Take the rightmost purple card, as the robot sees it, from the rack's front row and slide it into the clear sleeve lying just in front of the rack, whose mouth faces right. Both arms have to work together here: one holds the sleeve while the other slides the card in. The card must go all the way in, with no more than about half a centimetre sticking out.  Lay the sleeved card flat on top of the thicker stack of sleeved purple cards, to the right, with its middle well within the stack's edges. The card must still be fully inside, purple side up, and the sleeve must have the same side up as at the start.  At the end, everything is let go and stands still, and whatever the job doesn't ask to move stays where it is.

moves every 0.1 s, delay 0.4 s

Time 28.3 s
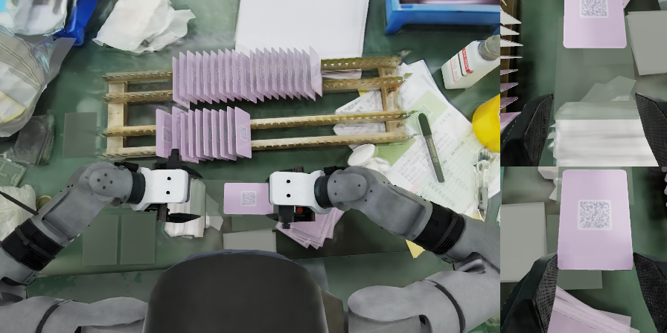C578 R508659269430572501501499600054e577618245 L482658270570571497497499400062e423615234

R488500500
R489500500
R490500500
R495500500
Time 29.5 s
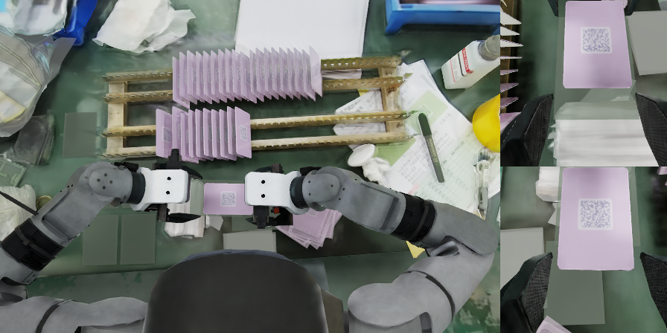C578 R501659269431572501501499600065e572623251 L482658270571571497496499400062e423615234

R507489500
R503492500e505490498
R500496500e503493500
hold
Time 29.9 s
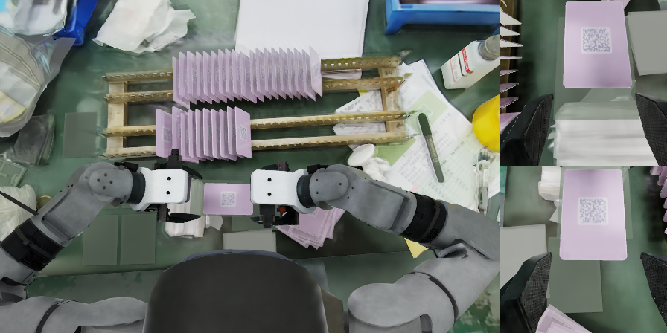C578 R503656269431572501501499600065e573620251 L482658270571571497496499400062e423615234

hold
hold
hold
hold
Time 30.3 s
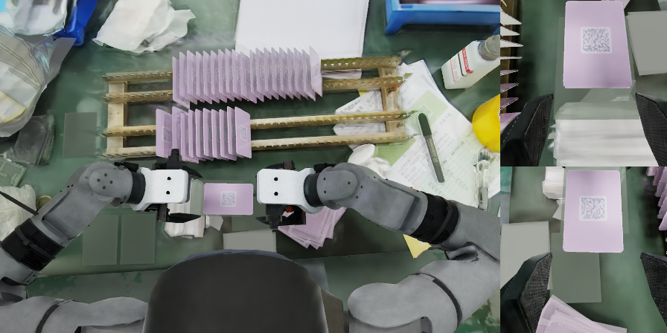C578 R505654269431572501500499600065e575617250 L482658270571571497496499400062e423615234

hold
hold
hold
R500505500501501501487
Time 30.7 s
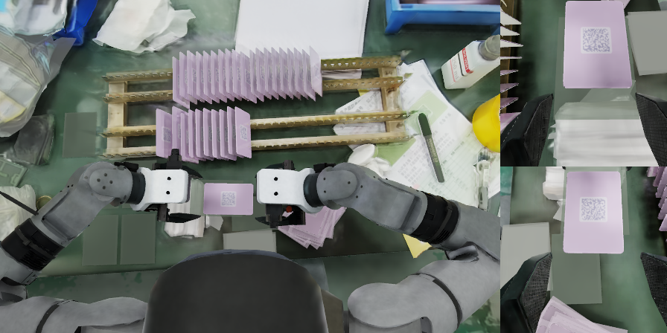C578 R505654269430572501501500600065e575617250 L482658270571571497496499400062e423615234

R501510499502501501487
R501515499502501500478
R501516500502501500484
R500511500502501500491
R500505499
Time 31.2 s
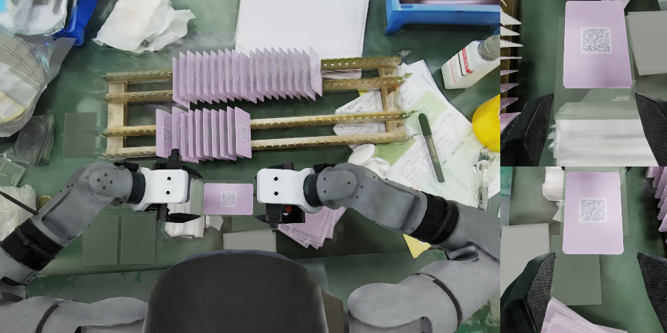C578 R505654269430571501501499600057e575617250 L482658270571571497496499400062e423615234

R495501499
R490500498
R487501498
R487501497
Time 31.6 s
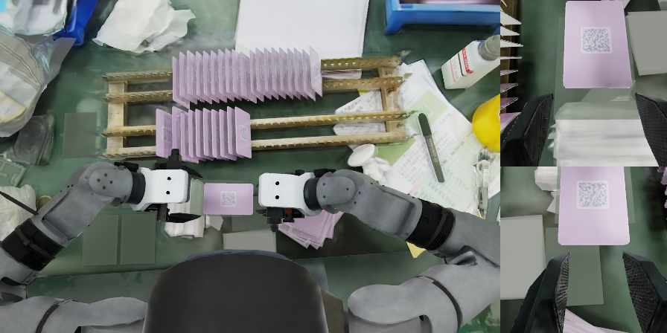C578 R505659269430571504503497600038e575619248 L482658270571571497496499400062e423615234

R487501497
R487501497
R492501497
R496501497
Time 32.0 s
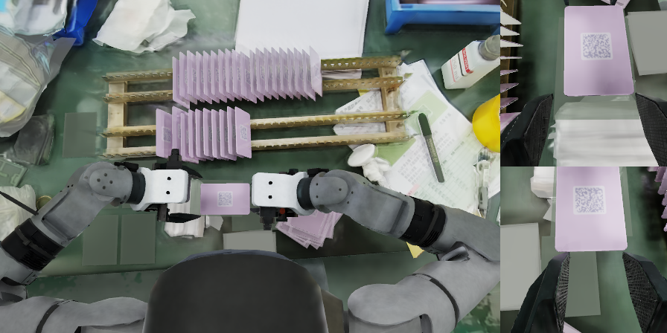C578 R502659270430571505503496600038e574621250 L482658270571571497496499400062e423615234

R500499497
R503498497
R501497497
R498496497
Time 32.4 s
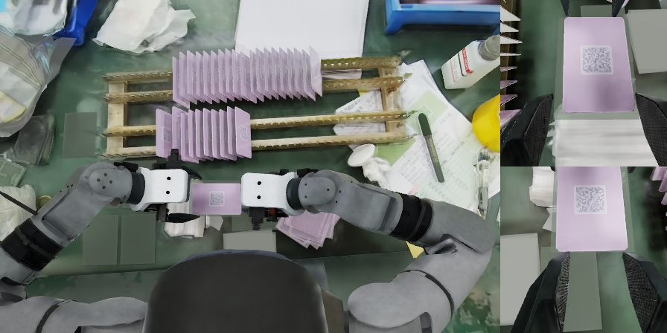C578 R499659270430572505503496600038e571623252 L481658270570571497497499400062e423614234

R493496497e497498506
R491497497e495499508
R491496497
R491495497
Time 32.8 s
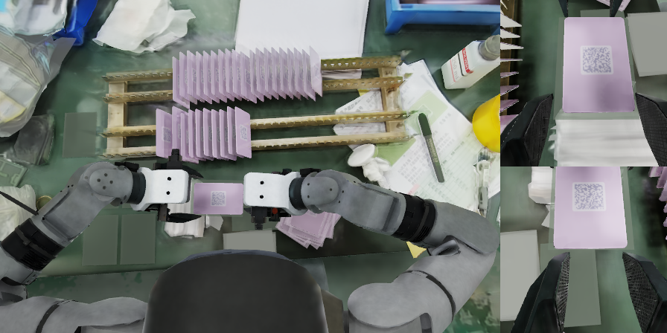C578 R500659270431572506504496600038e571622252 L482657270571570497496500400062e423615234

R492494497499499503500
R493493497500498503500
R493492498500498503500
R493491498501498503500
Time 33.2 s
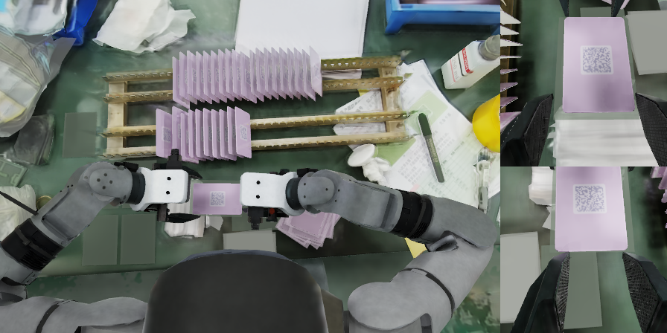C578 R499659270432573505504496600038e571622254 L481658270570571497496499400062e423614234

R498490498501498504500
R503489497501498504500
R507490497501498504500
R513496497
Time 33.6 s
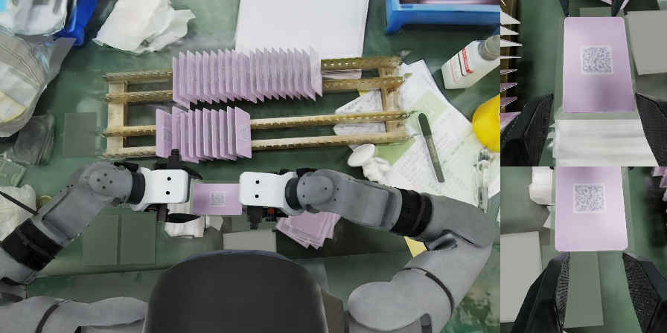C578 R499659270433574505504498600038e570621254 L481658270570571497496499400062e423614234

R514496498
R514496499
R511496499
R511496499501500501505 L506501499
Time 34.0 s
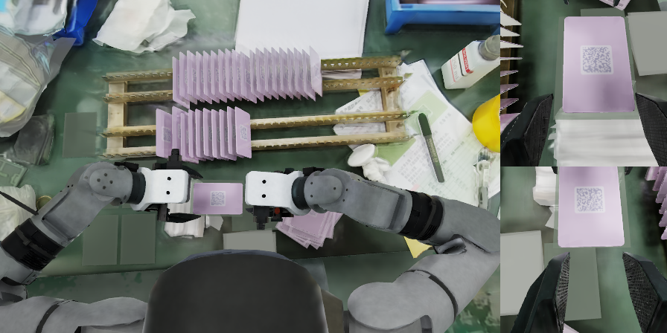C578 R502656270431572505504497600038e573619252 L482658270571571497496499400062e423615234

R512496500500500501505 L512501499
R514496500 L516502498500499501490
R513495501500500502500e508482489 L516503497
R514496502e507481489 L516504496
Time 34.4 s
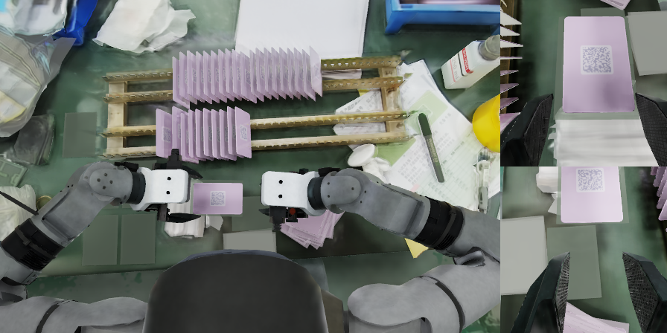C578 R507656269431572505504497600039e577615247 L482658270571571497497499400062e423615234

R513497500500501501500 L515504497
R512497498499501501505 L514504497
R514497499499501501505 L515504497499499501490
R514496500 L515504497
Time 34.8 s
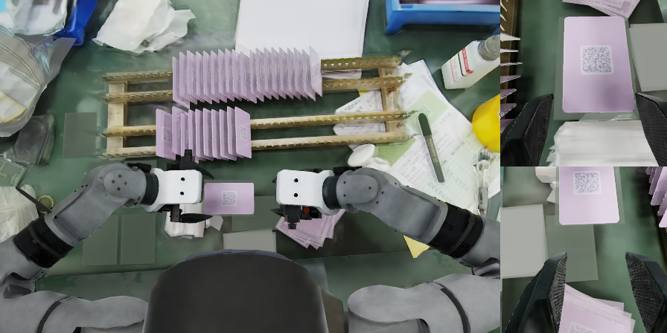C578 R512654270431572506505496600043e580610243 L487657270571571498497500400062e424617237

R514496500500501501500 L516504497
R514496501 L516503497
R514496501 L515503496499499502490
R514496501499501502500 L515503496
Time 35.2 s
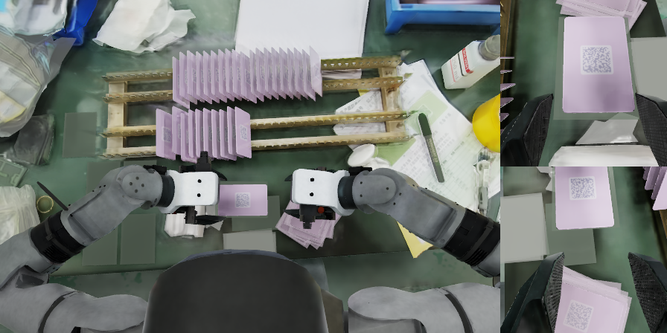C578 R518654270431572507507497600047e582604240 L493658269571571498498499400062e426621240

R515496501 L515503496
R515496501 L516503496
R515496502500501501500 L516504496
R515496501 L516504496
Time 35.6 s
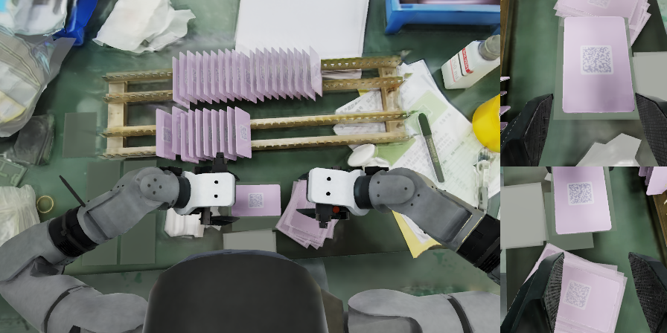C578 R523653270431572508508497600047e583599237 L499659269570571499499499400062e430624244

R514497501500502500500 L515503496499499501490
R515497501499502501509 L515503496
R516497501499502501509 L515503496
R518498500499502501505 L515503497
